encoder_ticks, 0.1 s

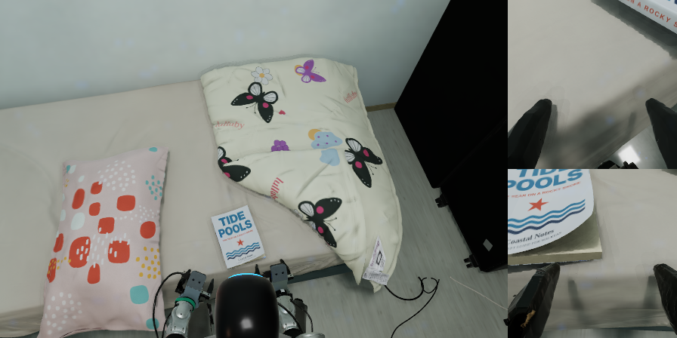R joints -14 1 0 33 -2 -20 5, 285 -81 30, 91 21 -36, 18 -98 -12, 77. L joints -13 11 -2 34 8 -13 -13, 258 153 16, 80 -24 -55, -38 -91 -16, 77. Camera -28 -20 1248, 49 -2 -87, -4 -100 0
1894,2055,2045,2428,2030,1825,2106,77,1901,2173,2022,2436,2139,1896,1902,77

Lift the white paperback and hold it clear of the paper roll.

1894,2055,2045,2428,2030,1825,2106,77,1922,2180,1978,2411,2238,1870,1982,61
